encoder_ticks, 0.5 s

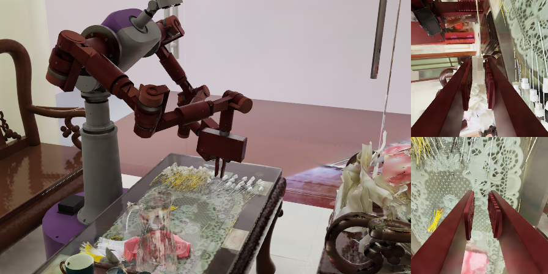R joints 18 73 17 -79 68 96 -30, 455 -140 133, -11 1 -99, 99 -4 -11, 14. L joints 17 69 -2 -100 49 46 3, 434 -16 153, 77 -58 -27, -22 16 -96, 12. Camera 959 -1676 866, -32 88 -34, 94 34 0
2255,2880,2246,1148,2826,3138,1711,14,2246,2831,2022,912,2605,2566,2080,12

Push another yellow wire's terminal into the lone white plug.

2211,2784,2183,1105,2759,3000,1502,13,2246,2831,2022,912,2605,2566,2080,0
